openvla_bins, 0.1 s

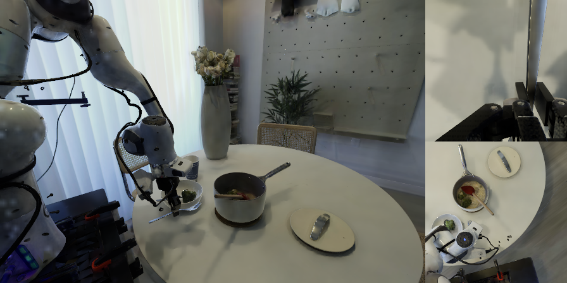R -134 249 729, 10 91 40, -46 -31 83, 9. Camera 559, -2 -94 -35

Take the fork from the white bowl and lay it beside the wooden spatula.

129 133 126 128 128 128 0
